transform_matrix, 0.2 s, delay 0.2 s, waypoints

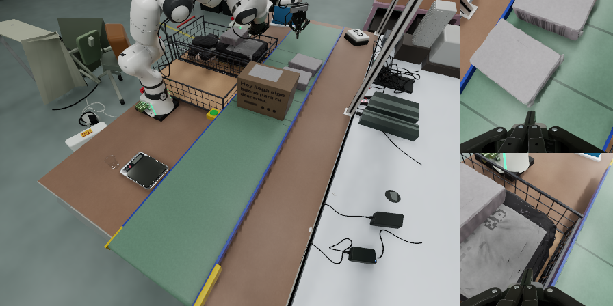R 317 118 273, -15 59 -79, 81 53 24, 0. L 526 219 273, 23 -23 -94, -85 -52 -8, 0. Camera 879 -1129 872, -32 51 -80, 85 52 -1
right matrix: -0.561 0.815 -0.145 0.317 0.611 0.526 0.591 0.118 0.558 0.243 -0.793 0.273; gripper: 0.000
left matrix: 0.471 -0.850 0.234 0.526 -0.822 -0.520 -0.234 0.219 0.321 -0.082 -0.944 0.273; gripper: 0.000

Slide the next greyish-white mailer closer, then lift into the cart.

right matrix: -0.297 0.952 0.068 0.377 0.835 0.224 0.502 0.138 0.463 0.206 -0.862 0.256
left matrix: 0.166 -0.971 0.174 0.636 -0.909 -0.219 -0.354 0.180 0.382 -0.100 -0.919 0.256
